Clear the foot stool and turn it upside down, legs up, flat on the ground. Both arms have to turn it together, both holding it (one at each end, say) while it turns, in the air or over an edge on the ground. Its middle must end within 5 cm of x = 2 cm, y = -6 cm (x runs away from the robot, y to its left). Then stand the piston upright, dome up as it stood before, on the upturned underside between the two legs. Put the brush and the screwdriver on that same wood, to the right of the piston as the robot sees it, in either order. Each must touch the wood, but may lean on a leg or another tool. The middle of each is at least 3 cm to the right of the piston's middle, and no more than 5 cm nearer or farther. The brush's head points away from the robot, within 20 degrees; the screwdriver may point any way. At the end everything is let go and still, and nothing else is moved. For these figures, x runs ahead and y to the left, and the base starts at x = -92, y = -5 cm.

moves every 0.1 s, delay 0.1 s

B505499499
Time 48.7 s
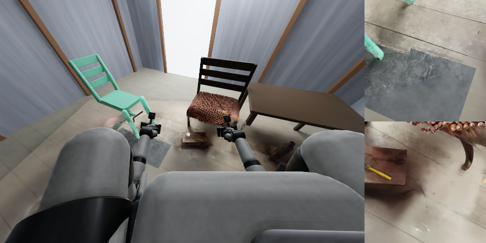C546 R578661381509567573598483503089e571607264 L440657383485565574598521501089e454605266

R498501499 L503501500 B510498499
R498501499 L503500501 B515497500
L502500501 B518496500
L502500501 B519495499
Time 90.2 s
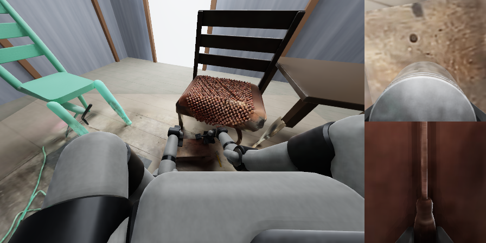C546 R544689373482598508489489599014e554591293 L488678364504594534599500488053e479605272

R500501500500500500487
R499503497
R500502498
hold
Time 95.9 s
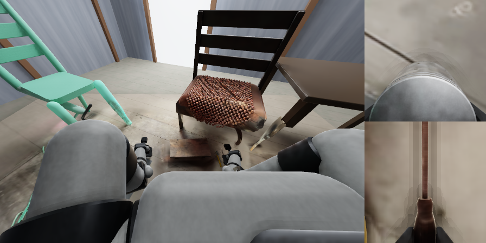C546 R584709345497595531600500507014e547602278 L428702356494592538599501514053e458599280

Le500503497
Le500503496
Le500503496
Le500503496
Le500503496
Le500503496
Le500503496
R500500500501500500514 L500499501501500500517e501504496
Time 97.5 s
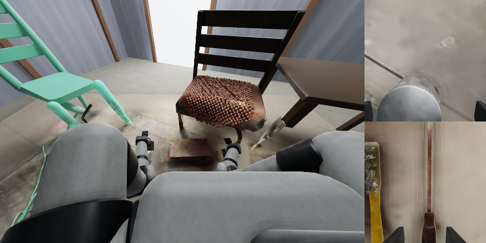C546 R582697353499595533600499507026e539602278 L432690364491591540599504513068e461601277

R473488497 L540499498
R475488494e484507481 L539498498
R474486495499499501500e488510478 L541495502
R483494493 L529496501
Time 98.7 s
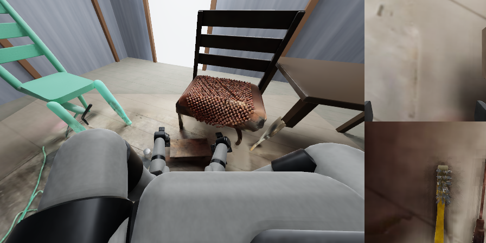C546 R566686355499594533599497513089e527602270 L460685368493591540600504508068e473604275

R492500504501493498500e494498501 L505501497499506503513e496503496
R491502504500491497500 L509500498500510504500
R488500511501488496500 L505500497500515506500
R487500516501484494500 L510501497500519507500
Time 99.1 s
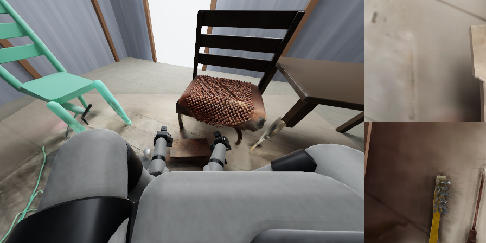C546 R564685357500594535597491523089e526602270 L463684368493591541600509497089e472604274

R488498516502483493500 L506502497499518508500
R491498513502484493500e517510492 L504500499500518509500
R490498510502484493500e518511489 L506498501501519508500
R496501502501491495500 L503498502501512504500
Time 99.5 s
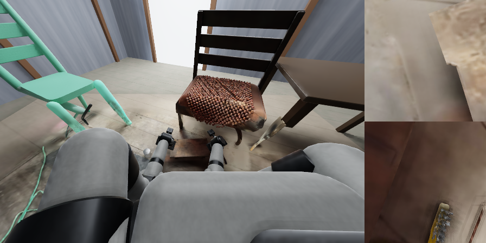C546 R559684363501593538588481544089e530604269 L468685367494591542594520472089e466604272

R501502498500497498500 L498500500500504502500
R499501499
R498501499
hold
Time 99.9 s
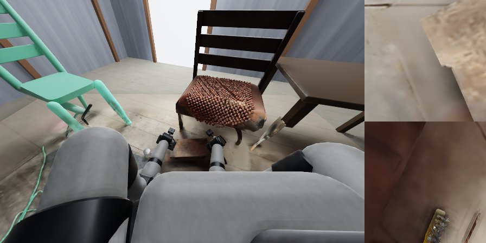C546 R559684364502592538585478548089e532605268 L468684367494590543591523465089e463604272

R498501499
R498502499
R500502499 L501501499
hold
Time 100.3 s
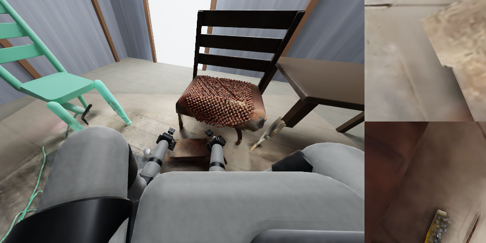C546 R558684364501592538585478548089e532605267 L468684367494590543591523465089e463604272

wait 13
R496499504500494498500 L503500502500507502500
R492499507501489495500 L507500504500514505500
R490498509501486494500 L507499506500517507500
R490499509501485494500 L504498508500517508500
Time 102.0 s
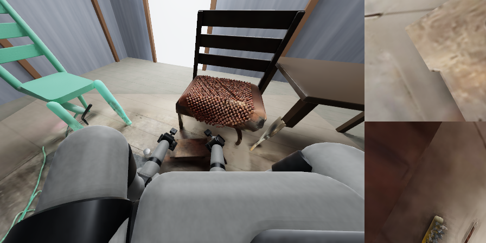C546 R557684365501592539581476554089e533606267 L470684368496590543587525457089e461603273

R492499509501485494500 L503499508500517508500
R492497511501486493500 L504499508501518507500
R491496511502486493500 L504498508501518507500
R490496512502485494500 L503499507500517508500
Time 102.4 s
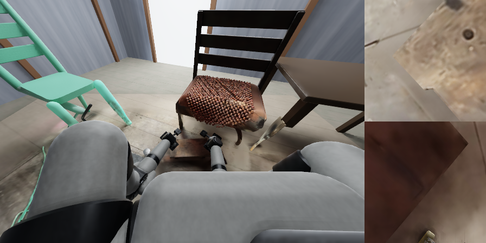C546 R552684368501591541564468570089e538607266 L474683371498590544569533435089e457599277

R493497509501486494500 L503499506500515507500
R495498508501489495500 L503499506500513506500
R495497508501491496500 L502500505500511505500
R495497508501491496500 L502500504500511504500
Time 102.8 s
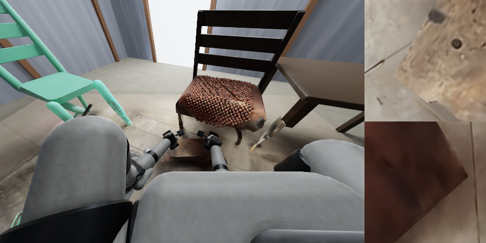C546 R549683371500590543550463578089e541608266 L476683372499590544553538424089e454596280

R495497508501491495500 L502500504500511504500
R495497508501491495500 L501500504500510505500
R496498507501493497500 L500500503500508504500
R499498505501497498500 L501500502500504502500
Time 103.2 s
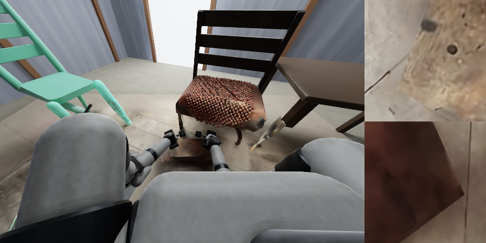C546 R547683373499590544538460583089e543607267 L478682374500590544539541417089e453594282

R500498503 L498501501
R500498502 L498502500
R500499502e505500502 L499502500
Re505500502
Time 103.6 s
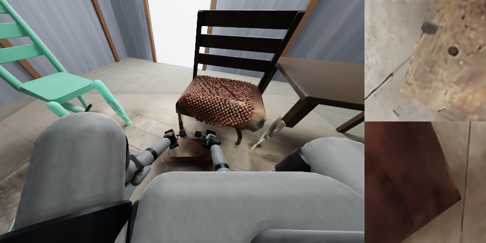C546 R547682374499590544535459584089e544607267 L478682374500590544536541416089e453593283

R501499502
R500499502
hold
hold
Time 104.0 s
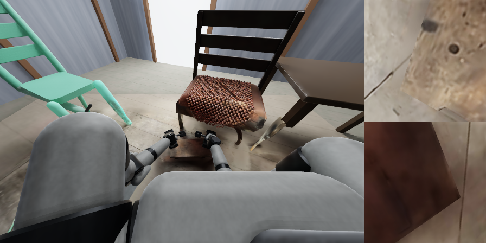C546 R547682374500590544534459584089e545607268 L478682374500590544536541416089e453593283

B495499501
B490497502
B486496503
B483495503
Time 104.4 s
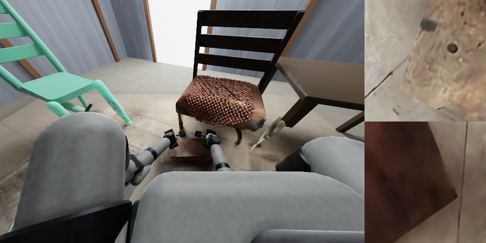C546 R547682374500590544535458584089e545607267 L478682374500590544536541416089e453593283

B482494503
B482494503
B481494503
B481494503
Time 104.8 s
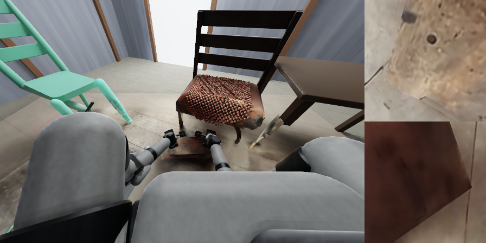C545 R547676377501590544535458584089e544601270 L478676377500590544535541416089e452587286

B481494503
B482494503
B482494503
B482494503
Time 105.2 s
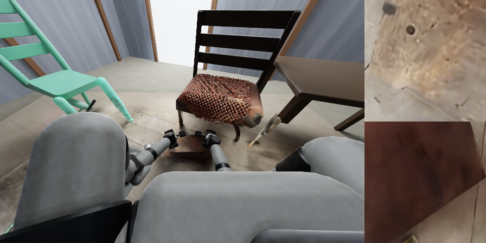C546 R549684375501590544536458584089e546609269 L480684376500590544535541416089e455595285

B482494503
B482494503
B482494503
B481494503
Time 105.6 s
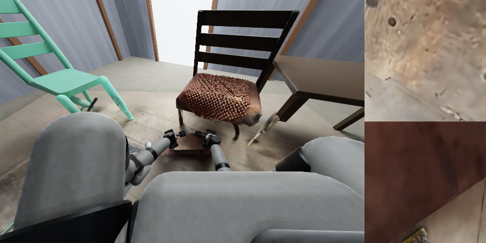C546 R549682375500590544535458584089e547607268 L480682375500590544535541416089e455592284

B481494503
B481494503
B481494504
B482494504
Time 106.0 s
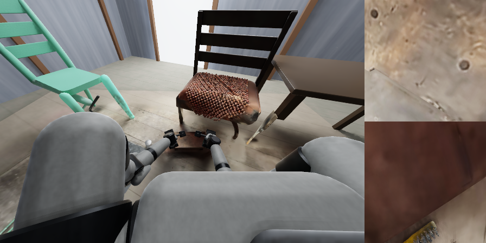C546 R548681379500590544535458584089e546607273 L479682380500590544535541416089e454592289

B482494503
B482494503
B482494503
B481494503
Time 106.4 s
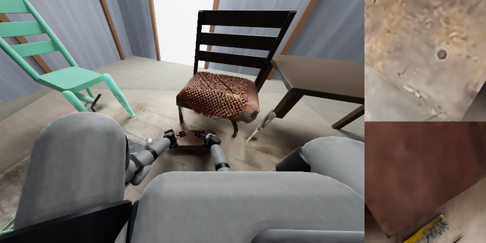C546 R551680375500590544535458584089e549606269 L482681375500590544535541416089e457591284

B481494503
B481494503
B482494503
B482494503
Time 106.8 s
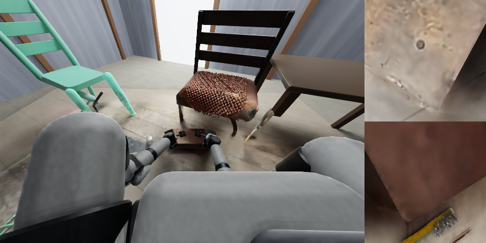C545 R549680374500590544535458584089e547606267 L480681374500590544535541416089e455591283

B487496502
B491497501
B495498501
hold
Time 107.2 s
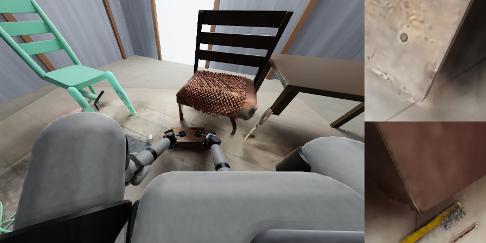C545 R550682374501590544535458584089e547607268 L481682375500590544535541416089e455593284

hold
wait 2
R500504501507496497500 L499505500507504503500
R499509501513493494500 L498509501514508506500
R498514497515491493500 L497514498517509507500
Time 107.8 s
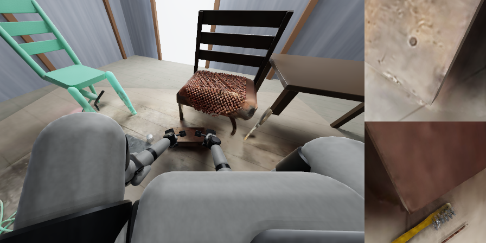C545 R550681377502586552532451581089e548608267 L481681378500586551530549418089e456593284

R497519492515490493500 L495519492515508508500
R499516495516490492500 L496516495515508507500
R498513498516491492500 L498512499516508507500
R498511502516492493500 L501509503518507506500
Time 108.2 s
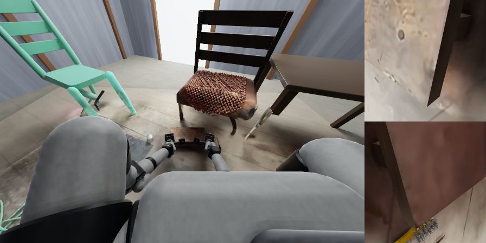C545 R549687375503572570517431570089e551608265 L478687376499572569513569429089e458596281

R500508507517492494500 L502510504518506505500
R501504515518495495482 L505511506517504503482
R502502518517498496482 L514509508514502500482e525531495
R494502518514498499490 L518507511513502499490
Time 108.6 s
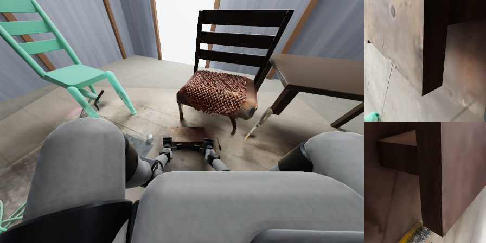C545 R550692374502557582505418557082e553606272 L473690377497556583502583444082e468597285

R494504514510498500500 L509511506510501500500
R499507509508498499500 L499511505509500501500
R500507508509499499500 L496510505508500501500e503535486
R499511504508499499500 L498507507508500500500e504535485
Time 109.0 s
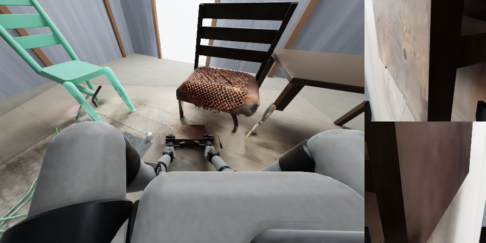C546 R551682382501540592503408540070e556605276 L481683382500540592501592460070e475601282

R498511505507499499500 L498510504507499500500
R498507505505499499500 L503510502505500500500
R499504504e497511499 L502506501503500500500
R498503501e497503501 L501502502e508505499
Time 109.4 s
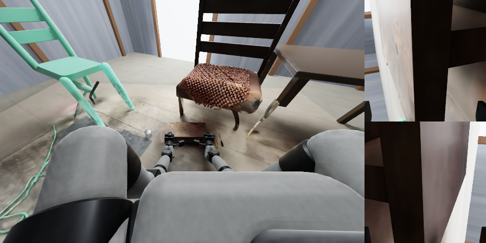C546 R549674383501532595502405532070e553603275 L477676382500533594500594467070e472601277

R499504498 L501499501e508501500
R500503499e497498502
Re497497503 Le504498502
R498501500 L498503499e504497503
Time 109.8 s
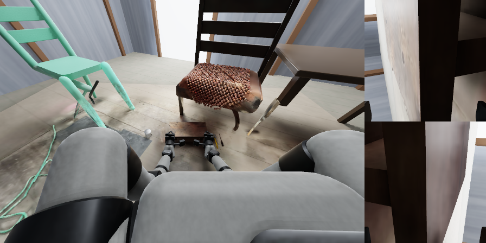C546 R548675382501532595501405532070e552604274 L478675383501531595499595469070e473603276

R497500500
R499497501 L503497502
R500497502 L501498501
L498498500
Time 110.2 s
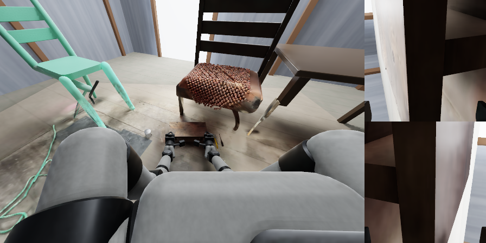C546 R548675382501532595501405532070e552604275 L478676383500533595500595467070e474603276

L499499500
Le497498502
hold
hold
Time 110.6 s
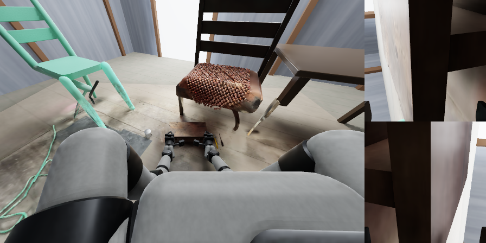C546 R547675382501532595501405532070e551604275 L477676383500532595500595468070e474603276

hold
hold
Le495498501
R500500500500500500494 L500499500500500500494
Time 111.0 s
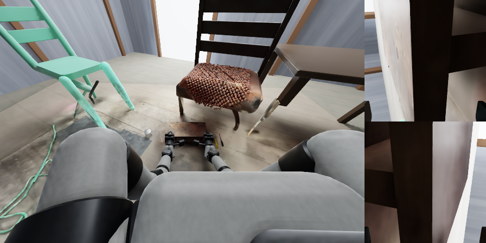C546 R547675382501532595501405532070e551604275 L477676383500532595500595468070e475603276

R501500500500500500494 L500499500500500500494
R501498500500500500487 L500499500500500500487
R501496502501500500487 L501500500500500500487
R501498501500500500487 L500500500500500500487
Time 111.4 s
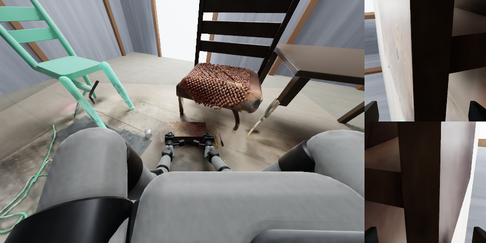C546 R547676381501533594501406533060e551604274 L477676383500532595500595468060e475603276

R499502498499500500487 L500499500500500500487
R500500499500500500487 L500499500500500500487
R501499500500500500487 L500501498500500500487
R501499500500500500487 L500500500500500500487
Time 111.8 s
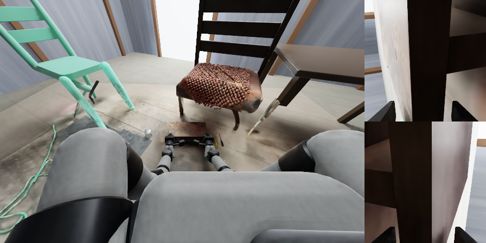C546 R547675382501532595501405532035e551604275 L477676383500532595500595468035e475603276

R500500500500500500487 L500499500500500500487
R500499501500500500487 L500498501500500500487
R500499500500500500487 L500500500500500500487
R500500499500500500494 L500500500500500500494
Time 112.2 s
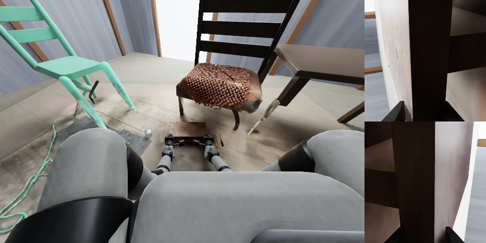C546 R547675382501533595501405532025e551604274 L477676383500531595500595469024e476603276

R500500499500500500494 L500499501500500500494
R500491502500500500494 L500490503500500500494
R500483505500500500504 L500482505500500500504
R502471509499500500500 L500472507499500500500
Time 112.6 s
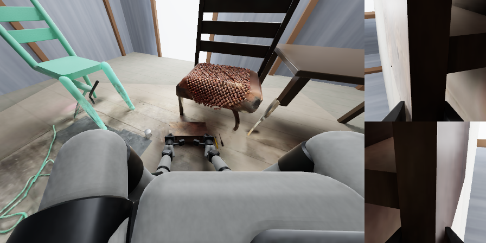C546 R547673383500532595501405532023e551605272 L477673384500532595500595468023e476604273

R501467510498500500490 L500468509498500500490e493509475
R501479505499501500489 L499480505499500500489e492504486
R500493500500501500490 L498496500499500500490
R500497500501500500494 L497498500501499500494
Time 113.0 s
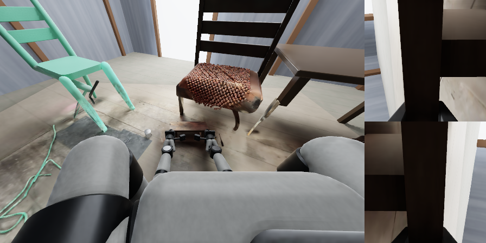C546 R548665386501535594500406535018e552608265 L479665386501534594500594466018e475608266

R500496501501500500494 L497497500501499500494
R499496501501500500494 L497497500501499500494
R500496501 L497497501
R499496501 L497497501
R499496501 L498497500
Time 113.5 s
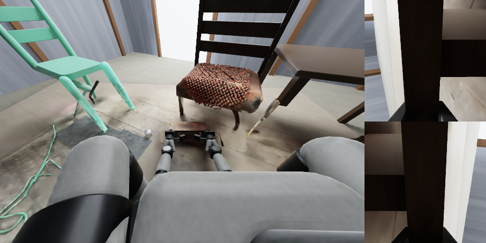C546 R548665386501535594500406535018e552608265 L478665386501534594500594466018e475608265

R500497501 L498498500
R500498501 L498498501
hold
hold
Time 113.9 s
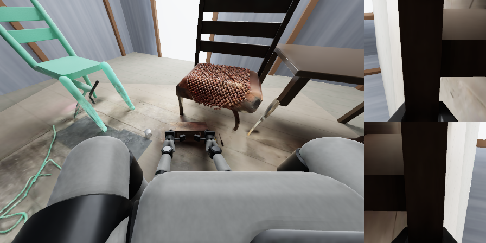C546 R548665385501535594500406535018e552608265 L478665386500534594500594466018e475608265

B496499500
B492499500
B488499500
B489499500
B493499500
hold
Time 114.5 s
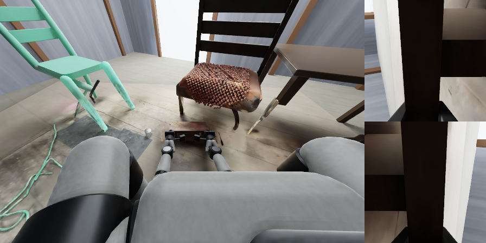C546 R548663385500535594500406535018e552607264 L478664385500534594500594466018e476607264

hold
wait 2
R501492504492500500490 L500492504491501500490
R501485508484500500490 L500485508483501500490
R500480511480500500490 L499481509481500500490
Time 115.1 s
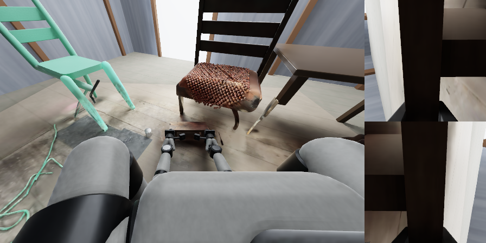C546 R548662386500542591500409542018e552607264 L478662387500542591500591458018e475607264

R502482509481501500490 L500483508482500500490
R502483510482501500490 L500484509482500500490
R502484512482500500490 L499485511482499500490
R501487513481500500490 L499488512481499500490
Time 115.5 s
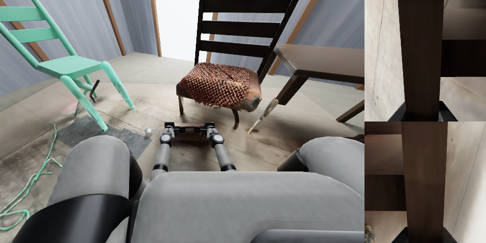C546 R548657389500565576500424565018e553606265 L478657390500565576500576435018e475606265

R500488514481500500490 L500490512481500500490
R499491514481500500490 L500492513482500500490
R499494515481500500490 L500494514482500500490
R500498516481500500490e503471543 L500498516482500500490e497471542
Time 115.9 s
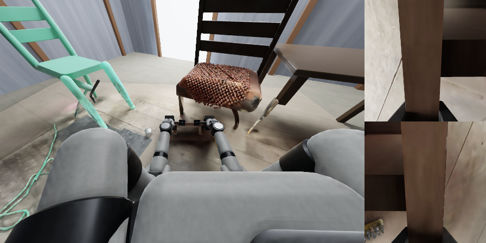C546 R547654394500583555500445583018e553600277 L478655394500583556500556417018e474600276

R500501516481500500490e502462548 L500502516481500500490e498462548
R501502515491500500514 L500504515491500500514
R500503513500500499513 L500504513500500500514
R500504513505499499511 L500505512505500500512
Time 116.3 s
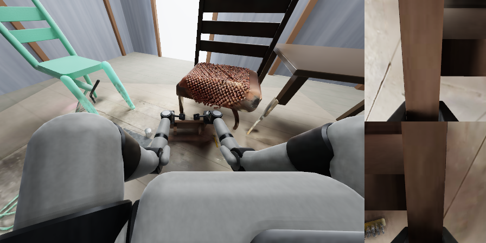C546 R547654401500591541500459591024e553589292 L477654401500591541500541409024e474589292

R499508510504499500500 L501508509505501500500
R499500506502499500519 L501501506503501500519
R499494502500499500519 L501495502500501500519
R499486497496506503512 L501487498496494497511
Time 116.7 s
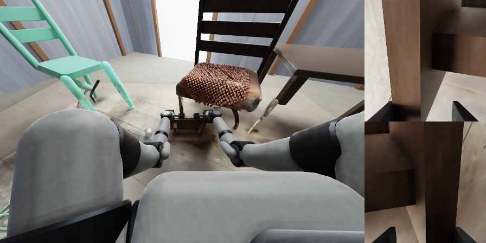C546 R548655405500588547501453588037e553585295 L477655405500588547501547412038e474586295

R499484493493513506500 L501482495493487494500
R496488490492517509500 L505485492493483491500
R492493488492516511500 L507490489493484490500
R494499485491516512500 L508501484492484488500
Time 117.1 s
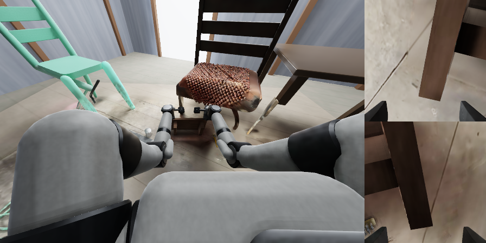C546 R548646405500591541520459589048e549586295 L477646405499591541520541411048e478586295

R493503484492516512500 L507505484492484488500
R491504484492515512500 L508505485493485488500
R490504484492515512500 L510503485493485488500
R492503485493515512500 L509503485493484488500
